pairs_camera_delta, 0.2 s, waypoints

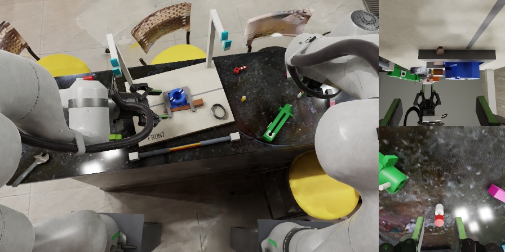R 402 -135 929, 0 32 95, 2 -95 32, 37. L -85 -72 901, 83 -4 56, -28 -89 35, 85. Camera 917, -1 -32 -95

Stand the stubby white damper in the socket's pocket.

R: position x=+7 y=+7 z=+16 rotation rx=-0.5 ry=+0.0 rz=-1.6 grip=+1 | L: position x=+0 y=+0 z=+0 grip=+1
